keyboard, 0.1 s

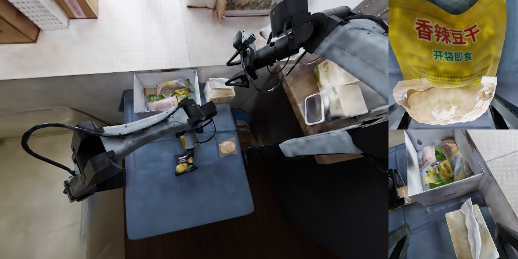R 158 355 301, -72 69 3, 15 11 98, 97. L 1 549 109, -5 100 -2, -98 -5 -21, 79. Camera 569, 6 98 21, 100 -6 0

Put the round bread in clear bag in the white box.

L> w1 x1
